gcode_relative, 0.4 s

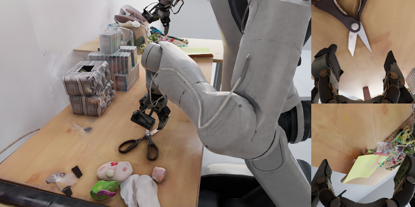R 376 -493 254, 26 -30 -92, 69 -61 39, 116. L 281 96 47, 16 -15 -98, 95 -25 20, 78. Camera 132 714 484, 18 -85 -50, -98 -22 1

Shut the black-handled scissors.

T1 G91 G1 X0.0 Y0.0 Z0.0 A0.0 B0.0 C0.0 S116.5
T2 G91 G1 X-2.7 Y3.8 Z-13.1 A5.3 B7.0 C6.7 S78.8
